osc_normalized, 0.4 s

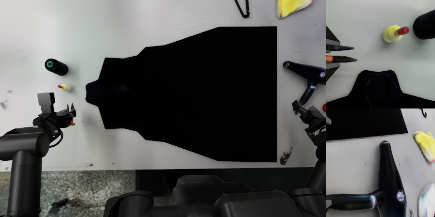R 324 -572 99, 73 -6 -68, -23 -96 -17, 102. L 262 551 81, 30 -8 -95, 4 -100 9, 26. Camera 287 202 968, 0 -9 -100, 2 -100 9

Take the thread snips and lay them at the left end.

[-0.021, -0.192, -0.072, -0.109, 0.061, -0.131, -0.92, -0.041, 0.166, -0.161, 0.096, 0.059, 0.047, 1.00]
